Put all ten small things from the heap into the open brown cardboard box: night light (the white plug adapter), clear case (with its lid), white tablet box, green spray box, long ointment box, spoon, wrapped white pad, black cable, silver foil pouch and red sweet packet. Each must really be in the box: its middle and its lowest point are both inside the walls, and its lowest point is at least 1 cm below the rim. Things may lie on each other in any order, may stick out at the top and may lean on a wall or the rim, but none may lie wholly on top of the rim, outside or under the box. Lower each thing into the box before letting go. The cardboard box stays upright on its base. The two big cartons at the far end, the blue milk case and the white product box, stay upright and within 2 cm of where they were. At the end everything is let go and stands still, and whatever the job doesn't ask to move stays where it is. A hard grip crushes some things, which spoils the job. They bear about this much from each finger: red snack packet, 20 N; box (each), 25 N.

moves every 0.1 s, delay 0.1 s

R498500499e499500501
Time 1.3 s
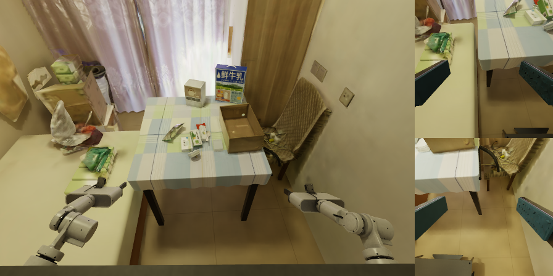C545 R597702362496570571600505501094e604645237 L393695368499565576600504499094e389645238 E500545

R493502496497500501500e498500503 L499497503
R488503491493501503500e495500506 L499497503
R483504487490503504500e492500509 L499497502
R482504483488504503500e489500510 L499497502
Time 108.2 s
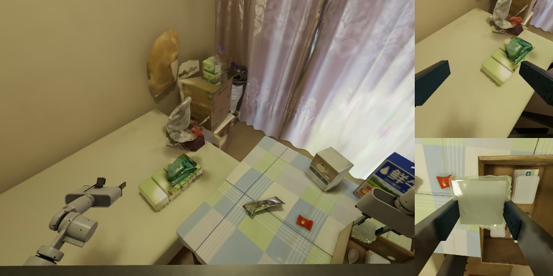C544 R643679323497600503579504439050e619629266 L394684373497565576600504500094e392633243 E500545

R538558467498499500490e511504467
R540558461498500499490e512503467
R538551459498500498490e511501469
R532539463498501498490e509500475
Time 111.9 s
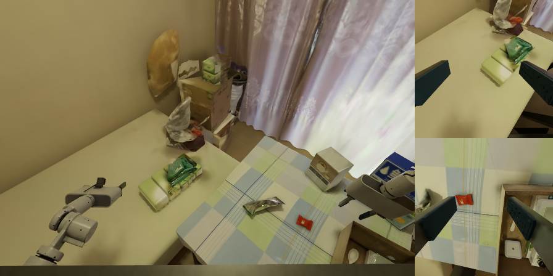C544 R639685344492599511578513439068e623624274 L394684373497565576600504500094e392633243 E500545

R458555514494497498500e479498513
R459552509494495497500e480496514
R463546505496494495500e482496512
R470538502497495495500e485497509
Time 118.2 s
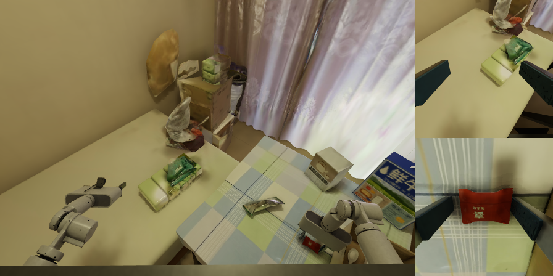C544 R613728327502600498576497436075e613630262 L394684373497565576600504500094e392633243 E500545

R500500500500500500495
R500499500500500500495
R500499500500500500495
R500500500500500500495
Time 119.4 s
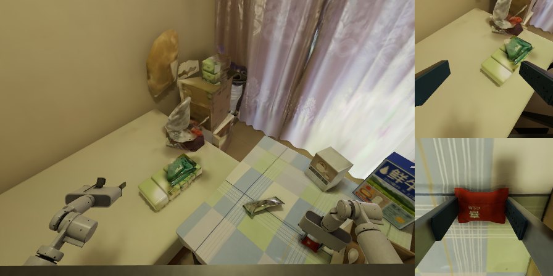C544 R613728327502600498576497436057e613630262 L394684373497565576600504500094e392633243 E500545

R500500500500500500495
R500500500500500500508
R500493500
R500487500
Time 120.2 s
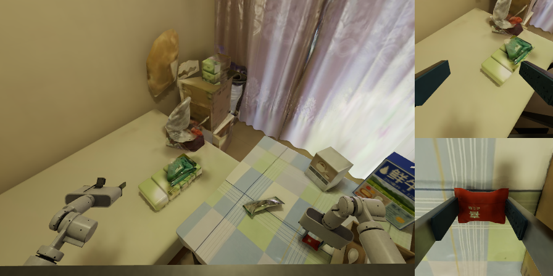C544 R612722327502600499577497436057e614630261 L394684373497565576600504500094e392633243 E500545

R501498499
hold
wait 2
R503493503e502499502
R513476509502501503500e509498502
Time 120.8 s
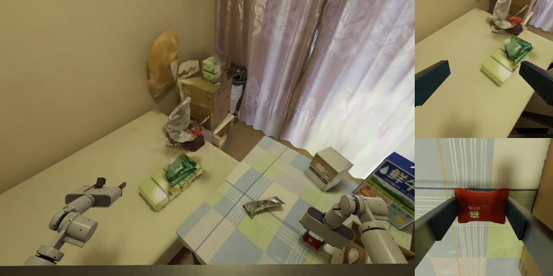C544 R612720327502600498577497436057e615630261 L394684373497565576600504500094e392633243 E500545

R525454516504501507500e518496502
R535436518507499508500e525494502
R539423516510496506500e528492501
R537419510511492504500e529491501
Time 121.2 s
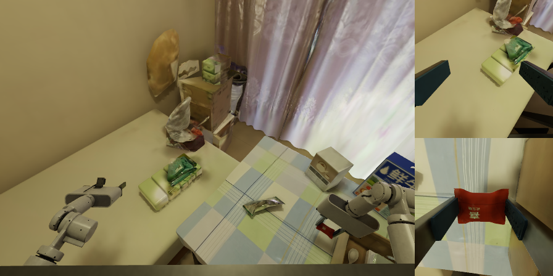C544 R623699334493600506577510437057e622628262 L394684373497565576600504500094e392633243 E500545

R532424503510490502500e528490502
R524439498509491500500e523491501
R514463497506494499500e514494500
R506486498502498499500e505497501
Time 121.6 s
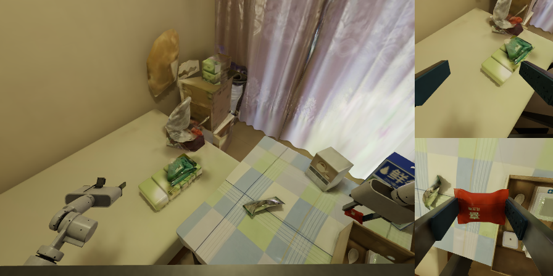C544 R635670335489598519584520449057e632625263 L394684373497565576600504500094e392633243 E500545

R502497500
hold
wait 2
R508511495498501500500e500501495
R530540479495504498500e499505481
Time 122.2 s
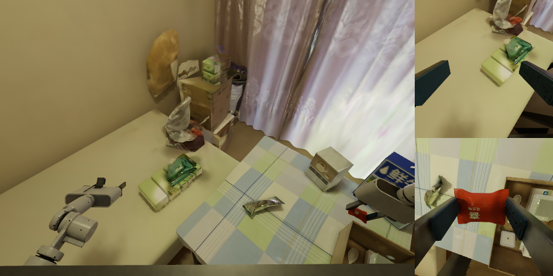C544 R636669335489597519584520450057e633625261 L394684373497565576600504500094e392633243 E500545

R554571453490507495500e497508465
R567587427486508492500e497508457
R562579417485506492500e497505459
R540550436489503494500e498502472
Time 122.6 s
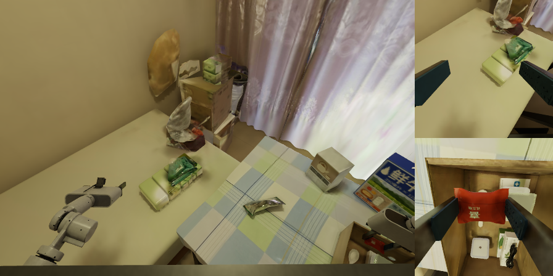C544 R660698313499600504581504442057e633627250 L394684373497565576600504500094e392633243 E500545

R516519472496501497500e499501488
R503503494
hold
hold
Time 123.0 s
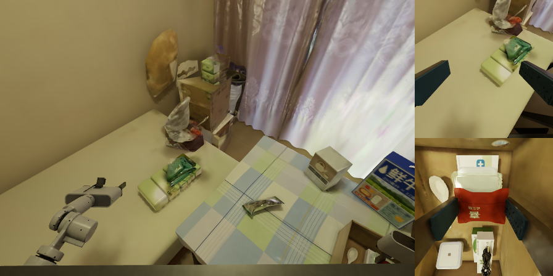C544 R667707301503600498580496440057e632628243 L394684373497565576600504500094e392633243 E500545

hold
hold
R500501500500500500517
R500502500500500500517
R500495501500500500509
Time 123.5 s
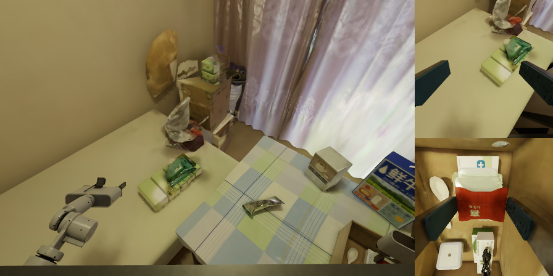C544 R667707301503600498580496440069e632628243 L394684373497565576600504500094e392633243 E500545

R500488500
R500486500
R500493500
hold
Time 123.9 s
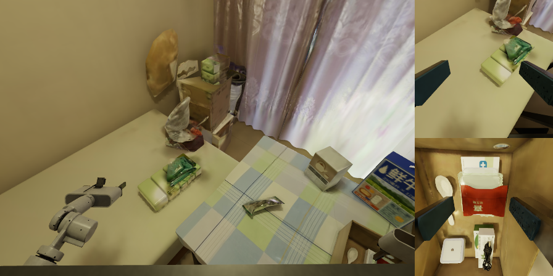C544 R666704302503600498580497440074e633628243 L394684373497565576600504500094e392633243 E500545

hold
hold
R495493512501501500500e498500507
R484475542506504499500e494501523
R472454572511507497500e488500539
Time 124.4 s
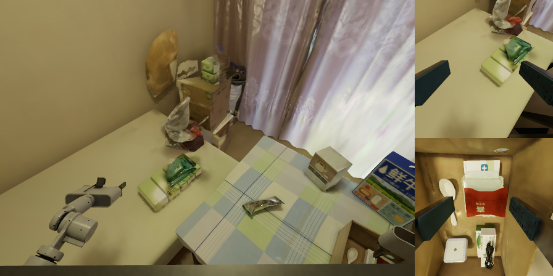C544 R665701306503600500579497438074e632628247 L394684373497565576600504500094e392633243 E500545

R465440583514509497500e485498548
R469438574514509498500e486495546
R479455548510506499500e491495531
R491480520504502499500e496497513
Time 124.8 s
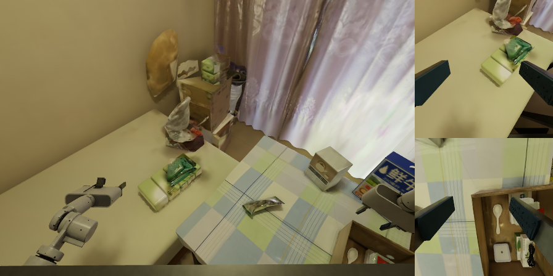C544 R653678336508598518571507430074e627627262 L394684372497565576600504501094e392633243 E500545

R498497503
hold
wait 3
R495505503501502501500e495501501
R477521512502507504500e480505502
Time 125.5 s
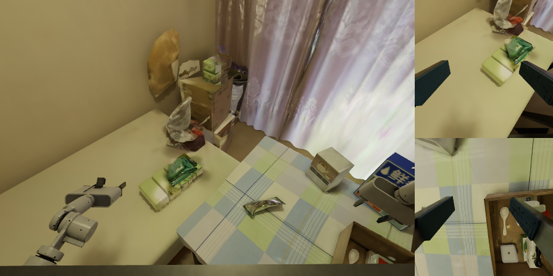C544 R651676339508598520569509429074e625627265 L394684373497565576600504500094e392633243 E500545

R453539522502512508500e461508505
R428551529503515510500e445508507
R405553534504516511500e434505507
R388546535504515511500e429499508
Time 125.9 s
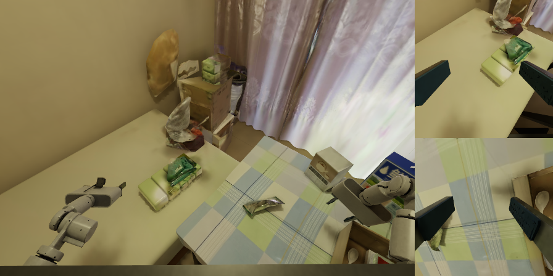C544 R628693348501597523552519417074e608630267 L394684373497565576600504500094e392633243 E500545

R381533535505512511500e431493508
R386519532506508510500e439489506
R406507524505505508500e453488504
R441500515504503505500e472491502
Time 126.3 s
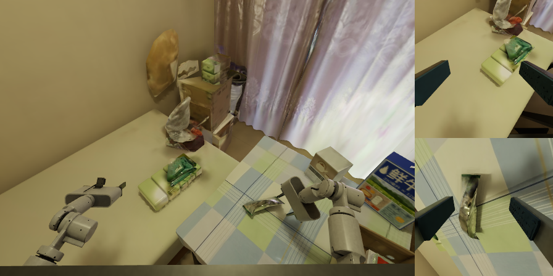C544 R581706361491595530534531411074e583628269 L394684373497565576600504501094e392633243 E500545

R476499505e489496500
R495499501
hold
hold
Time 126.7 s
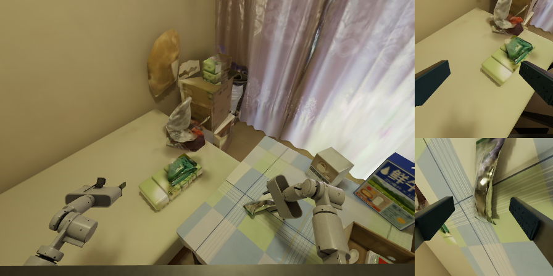C544 R570706363488594532532535412074e576626269 L394684373497565576600504500094e392633243 E500545

hold
R500505502500500500514
R499511504500500500514
R499511504500500500506
R499510504
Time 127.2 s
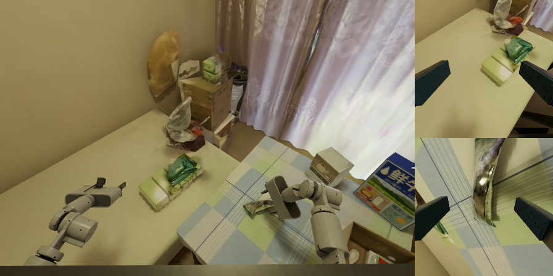C544 R569709364488594532532534412088e577626270 L394684373497565576600504500094e392633243 E500545

R499510504e512500506
R499509504e513500506
R500509504
R499508504
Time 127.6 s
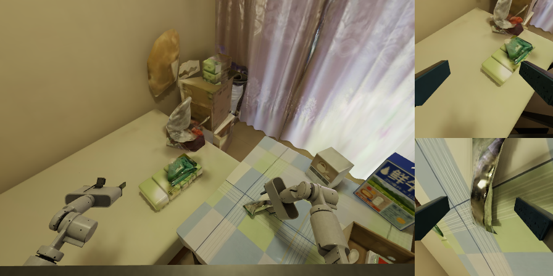C544 R569713365488594532531534411088e580626272 L394684373497565576600504500094e392633243 E500545

R499507503
R500505502
R500505502
R499505503
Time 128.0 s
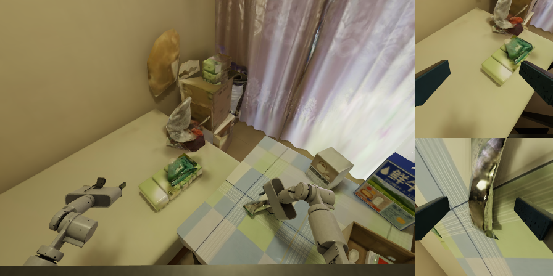C544 R569716366488594532531534411088e580625274 L394684373497565576600504500094e392633243 E500545

R499504502
R500504502e507499504
R500504502e508499504
R500503502
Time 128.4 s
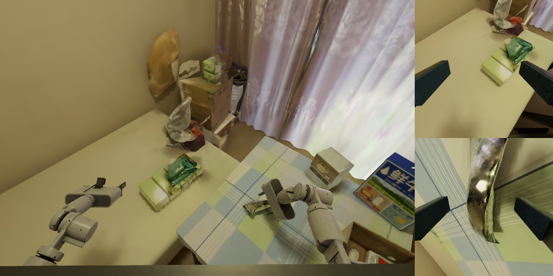C544 R568719367488594532531534411088e581625275 L394684373497565576600504500094e392633243 E500545

R500503501
R500503501
R500502502
R500502501
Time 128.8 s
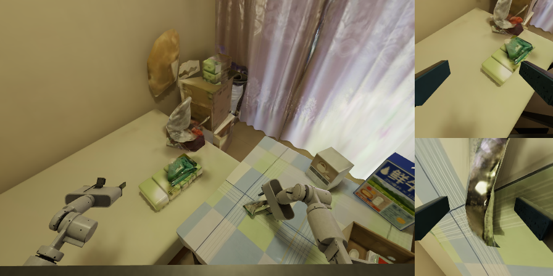C544 R568720368488594532531534411088e582625276 L394684373497565576600504500094e392633243 E500545

R500502501
R500501501
R500501501
R500502501
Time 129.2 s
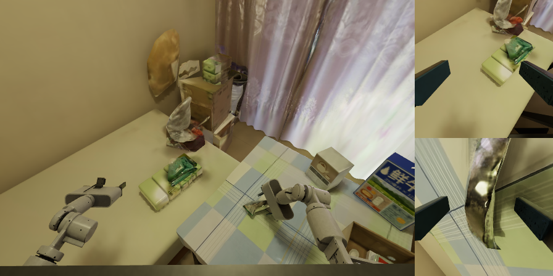C544 R568721368488594532531534411088e582624277 L394684373497565576600504500094e392633243 E500545

R499502502
R499502501
R500501501
R500501501
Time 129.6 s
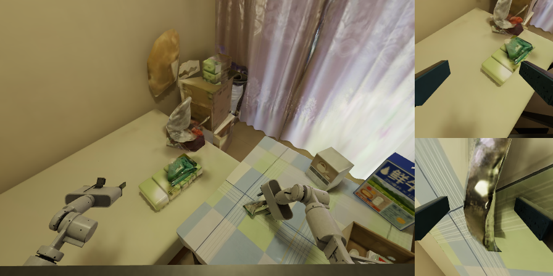C544 R568722368488594532531534411088e582624278 L394684373497565576600504500094e392633243 E500545

R500502501
hold
hold
hold
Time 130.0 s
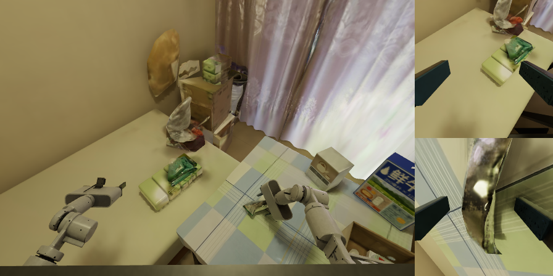C544 R567723368488594532532534412088e582624278 L394684373497565576600504500094e392633243 E500545

hold
hold
R500499500500500500460
R500499501500500500460
R500500500500500500460
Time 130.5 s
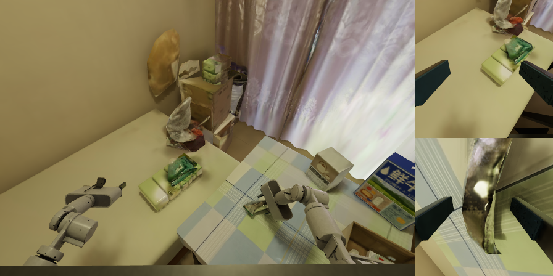C544 R567723369488594532532534412070e582624278 L394684373497565576600504500094e392633243 E500545

R500499500500500500460
R500499500500500500460
R500500500500500500460
R500500500500500500460
